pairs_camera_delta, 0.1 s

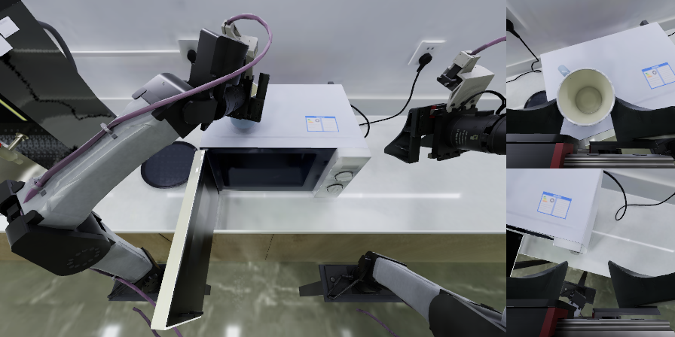R 341 -54 430, -21 -27 94, 97 -20 15, 86. L -25 -168 503, 27 -47 84, 95 27 -15, 79. Camera 668, 0 -56 -83

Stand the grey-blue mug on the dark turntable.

R: position x=+0 y=+0 z=+0 rotation rx=-0.1 ry=+0.0 rz=+0.0 grip=+1 | L: position x=-36 y=-8 z=-18 rotation rx=+2.1 ry=+1.2 rz=-0.8 grip=-41
